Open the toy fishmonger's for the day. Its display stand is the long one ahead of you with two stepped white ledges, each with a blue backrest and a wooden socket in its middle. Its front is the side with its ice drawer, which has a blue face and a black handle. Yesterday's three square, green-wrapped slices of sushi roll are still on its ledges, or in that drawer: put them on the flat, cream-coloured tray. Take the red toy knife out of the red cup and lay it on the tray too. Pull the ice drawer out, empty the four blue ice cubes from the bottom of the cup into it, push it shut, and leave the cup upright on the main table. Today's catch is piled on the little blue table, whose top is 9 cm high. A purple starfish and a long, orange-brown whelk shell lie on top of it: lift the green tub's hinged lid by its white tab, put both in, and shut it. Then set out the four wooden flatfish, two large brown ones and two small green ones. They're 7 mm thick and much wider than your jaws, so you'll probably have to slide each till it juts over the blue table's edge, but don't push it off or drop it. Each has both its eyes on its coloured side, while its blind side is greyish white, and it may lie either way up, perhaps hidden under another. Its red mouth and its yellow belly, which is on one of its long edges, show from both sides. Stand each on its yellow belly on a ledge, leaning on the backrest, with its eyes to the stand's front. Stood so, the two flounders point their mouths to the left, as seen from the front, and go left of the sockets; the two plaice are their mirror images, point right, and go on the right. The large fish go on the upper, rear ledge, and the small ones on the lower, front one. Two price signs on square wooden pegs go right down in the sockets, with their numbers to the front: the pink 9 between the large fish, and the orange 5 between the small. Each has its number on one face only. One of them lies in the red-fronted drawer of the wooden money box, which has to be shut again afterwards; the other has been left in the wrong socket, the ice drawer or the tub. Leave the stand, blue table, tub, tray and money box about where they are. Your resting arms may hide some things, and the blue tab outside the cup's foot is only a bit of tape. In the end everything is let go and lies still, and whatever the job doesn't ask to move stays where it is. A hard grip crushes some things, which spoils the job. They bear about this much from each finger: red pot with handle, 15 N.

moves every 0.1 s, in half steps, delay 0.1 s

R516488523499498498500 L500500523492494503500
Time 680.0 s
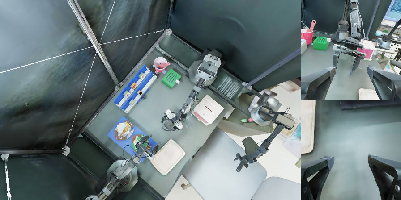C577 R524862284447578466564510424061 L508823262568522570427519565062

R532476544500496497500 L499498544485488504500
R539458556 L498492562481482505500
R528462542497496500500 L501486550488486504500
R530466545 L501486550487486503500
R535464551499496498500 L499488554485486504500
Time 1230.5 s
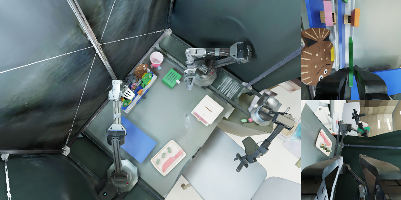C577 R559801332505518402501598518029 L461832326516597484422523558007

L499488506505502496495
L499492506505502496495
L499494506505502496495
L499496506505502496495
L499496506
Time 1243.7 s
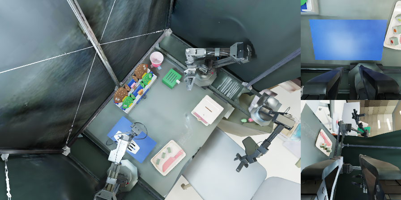C577 R559801332505518402501598518029 L465816254500600503421499561029

L502504503
L502504503
L501504502
hold
L502504503
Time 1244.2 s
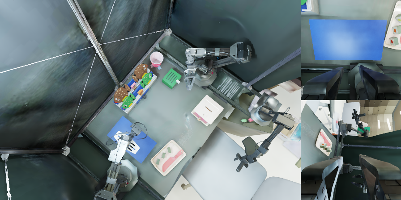C577 R559801332505518402501598518029 L465816254500600502421499561029

L502502503
L502502503
L501504502
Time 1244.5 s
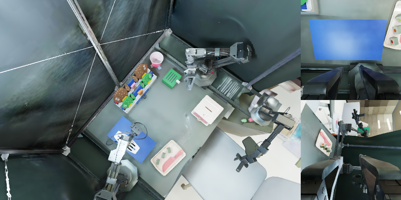C577 R559801332505518402501598518029 L465816254500600502421499561029

done
